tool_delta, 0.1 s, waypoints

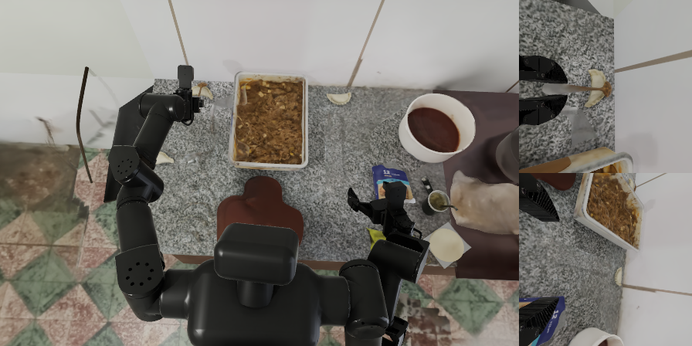R 350 1151 398, -18 59 79, 98 3 20, 105. L -234 1249 763, 3 83 56, 100 0 -5, 17. Camera 1356, 1 93 36, 100 -1 0

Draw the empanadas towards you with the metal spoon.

L462497443501470499483
